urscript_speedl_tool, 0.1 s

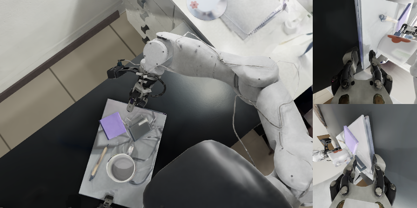R -82 1199 279, -41 71 -57, 41 70 58, 45. L -158 1212 -45, 17 72 67, 18 -69 70, 29. Camera 1206, 0 97 23, 100 0 0

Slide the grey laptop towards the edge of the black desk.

speedl(in_tool([0.000, 0.000, 0.000, 0.00, 0.00, 0.00]), a=5) # right
rq_move(161) # right
speedl(in_tool([-0.005, 0.004, 0.005, -0.03, 0.00, 0.00]), a=5) # left
rq_move(191) # left
